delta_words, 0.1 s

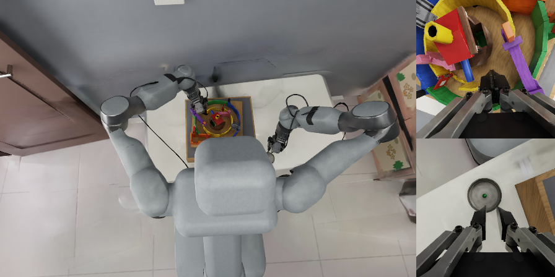R 342 1236 321, -10 97 -24, -94 -1 33, 18. L -18 1166 519, 30 94 -16, -91 24 -33, 0. Camera 1316, 0 95 31, 100 0 0

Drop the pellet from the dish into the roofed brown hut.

R right 7 down 13 near 7 ccw 1 tipright 1 close 1 L down 1 tipaway 0
